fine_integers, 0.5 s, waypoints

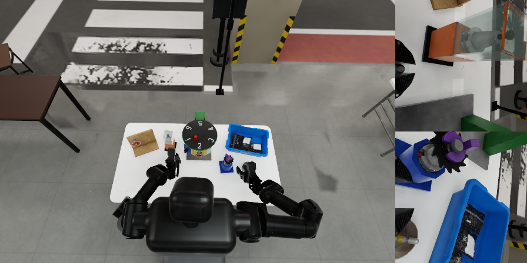R 408 -319 116, 72 24 -65, 27 -96 -5, 35. L 496 144 99, 74 0 -68, 0 -100 1, 11. Camera -106 -16 1473, 51 0 -86, 2 -100 1
40820,-31911,11647,-26944,-3476,-12345,3505,49646,14395,9897,28719,32,12614,1117

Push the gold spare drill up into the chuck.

38375,-24320,11309,-24826,-4931,-13655,3548,49684,14402,13357,28719,32,12614,0
